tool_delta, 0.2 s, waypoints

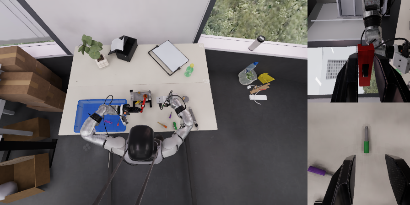R 98 994 303, -23 97 1, -8 -3 100, 35. L -70 773 196, 100 -1 2, 1 100 1, 18. Camera 1053, 1 95 30, 100 -1 0

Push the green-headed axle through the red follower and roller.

R492499501502496504501 L500500500500500500486
